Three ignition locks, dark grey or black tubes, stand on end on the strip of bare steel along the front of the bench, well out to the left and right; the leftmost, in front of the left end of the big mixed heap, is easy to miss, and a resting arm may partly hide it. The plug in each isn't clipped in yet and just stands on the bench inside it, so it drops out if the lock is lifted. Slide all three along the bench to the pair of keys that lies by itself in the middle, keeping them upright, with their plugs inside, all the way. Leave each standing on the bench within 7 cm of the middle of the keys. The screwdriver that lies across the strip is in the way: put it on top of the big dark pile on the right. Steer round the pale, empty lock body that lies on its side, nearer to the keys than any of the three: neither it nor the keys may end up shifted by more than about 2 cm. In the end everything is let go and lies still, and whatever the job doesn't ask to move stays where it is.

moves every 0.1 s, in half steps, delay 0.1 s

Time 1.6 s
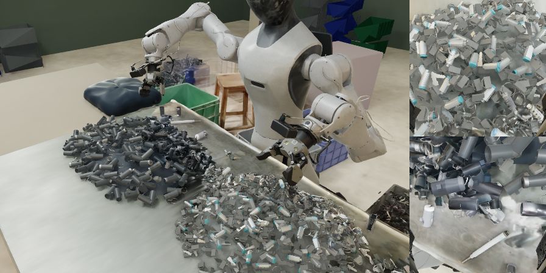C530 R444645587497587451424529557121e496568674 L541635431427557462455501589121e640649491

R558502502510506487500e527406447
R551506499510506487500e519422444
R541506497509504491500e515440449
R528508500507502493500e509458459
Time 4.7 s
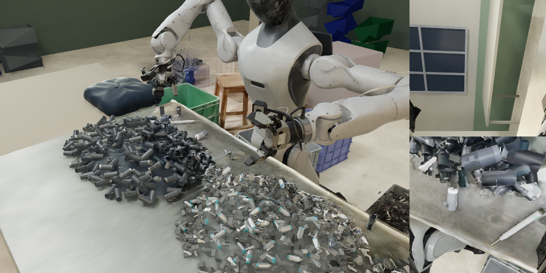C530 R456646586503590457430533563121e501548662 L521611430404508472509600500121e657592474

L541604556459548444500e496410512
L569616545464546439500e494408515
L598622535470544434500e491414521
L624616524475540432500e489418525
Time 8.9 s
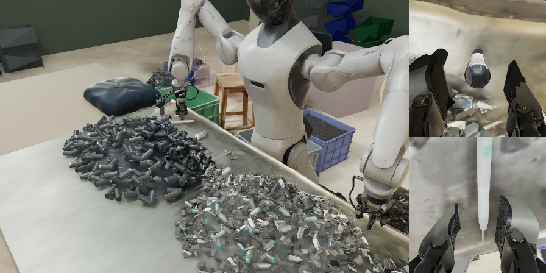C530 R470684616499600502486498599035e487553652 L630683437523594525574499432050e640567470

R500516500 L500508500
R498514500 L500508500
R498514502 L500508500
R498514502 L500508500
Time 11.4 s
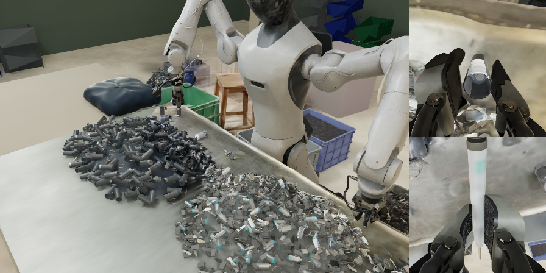C530 R466666611500600502477498597010e499543649 L628685441524594524574499432023e640567471

R454464452500482502491 L493500523
R454470450500484502491 L493500521
R456482452500476500491 L491498521
R459490456500470500491 L491498521
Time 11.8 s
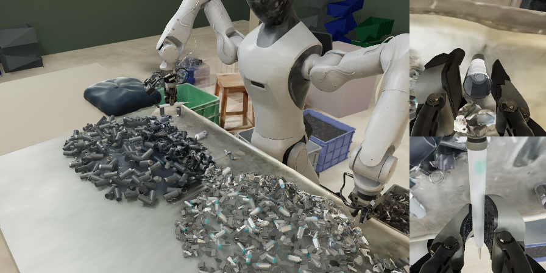C530 R458660602499600501466498594010e496542645 L627686445524594524574499432023e640565471

R460498454500466502491 L493498521
R460502452500462502491 L493500519
R458504448500462500491 L496500516
R456508448500464500491 L496500512
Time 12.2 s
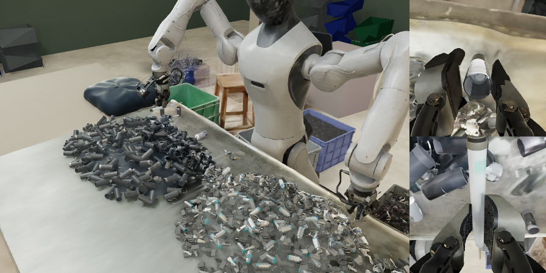C530 R449660591498600500440499580010e489545637 L625685448523594524574499432023e640564472

R455510446500466502491 L499500508
R456510448500466500491 L499498506
R457508446500464500491
R455508446500464502491
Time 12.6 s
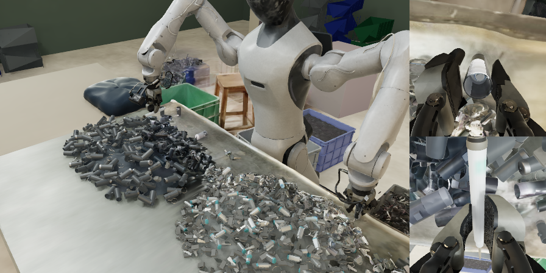C530 R441661581497600499424499565010e484548629 L625685449523594524574499432023e640564472

R455510446500464502491
R458510452500468500491
R474506468500480500491
R477504475500484500491
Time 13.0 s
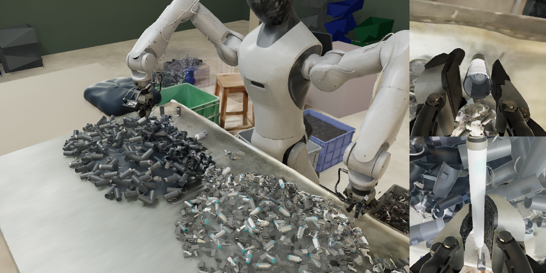C530 R433663570497600497410499544010e478554620 L625685449523594525574499432023e640564472

R479504475500482500491
R479504475500484502491
R484504480500486500491
R486502484500488500491
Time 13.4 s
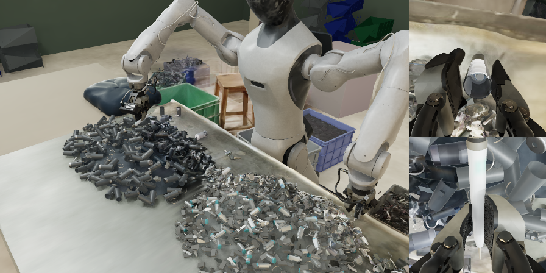C530 R429663566497600497406499535010e476556616 L625685449523594525574499432023e640564472

R487502488500492500491
R491502489500494500491
R491500489502492500491
R493500491502492500491
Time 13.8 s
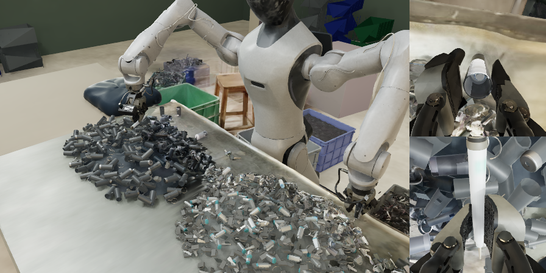C530 R427664563498600497404499529010e475558613 L625685449523594525574499432023e640564472

R491500491500494502491
R493502493500494500491
R497500494
hold
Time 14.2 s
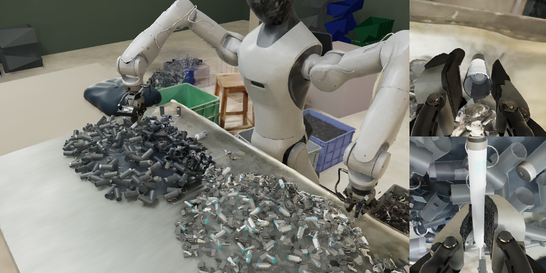C530 R426664562498600496403499525010e475559612 L625685449523594525574499432023e640564472

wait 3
R500504500
R500510500
R500514500
R500512502
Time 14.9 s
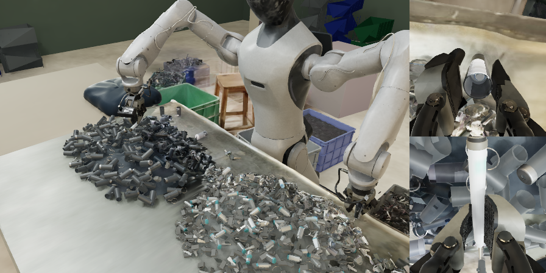C530 R426665561498600497403499525011e474560611 L625685449523594525574499432023e640564472

R500512502
R500514502
R500514502
R500514502
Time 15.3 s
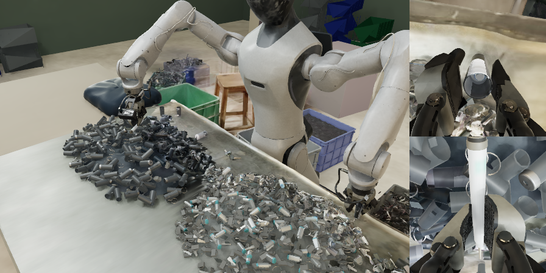C530 R426667561498600496403499525011e474561611 L625685449523594525574499432023e640564472

R500500500
R500500500
hold
hold
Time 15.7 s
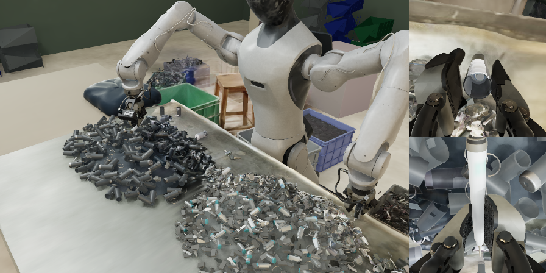C530 R426668561498600497403498525011e474561610 L625685449523594525574499432023e640564472

hold
hold
R500500500498500500540 L494500511
R500500500498500500540 L491500523
R500480502500500500532 L487500535
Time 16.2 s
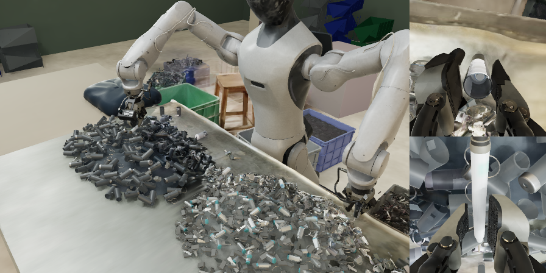C530 R426668561498600496403499525037e474561611 L624685452523594524574499433023e640563472

R500460502500500500513 L485500538
R507442511498498502500 L483500540
R515434524498496502500 L483500538
R511454522 L489500523
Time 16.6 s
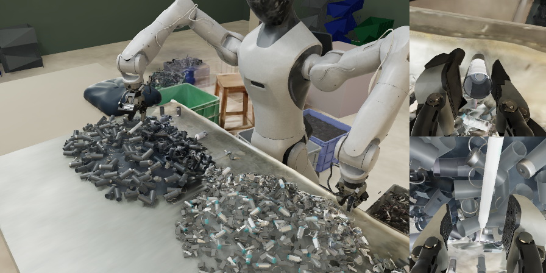C530 R427658563498600496403499523050e476557615 L621685459524594524574499433023e640561473

R514478528496484499500 L487500521
R525494544492470497500 L481500526
R533496557488470496500 L474500533
R537498559488472498500 L472500531
